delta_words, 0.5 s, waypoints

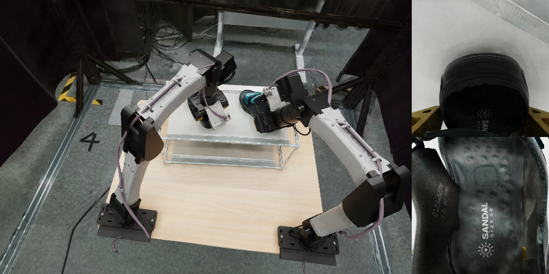R 231 685 488, -20 88 42, 93 3 37, 58. L 31 683 521, 8 99 11, -89 13 -43, 64. Camera 904, 2 85 53, 100 -3 0

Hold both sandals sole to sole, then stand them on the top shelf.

R right 4 down 1 tipaway 1 cw 1 open 36 L left 1 down 4 near 1 tipleft 1 open 30
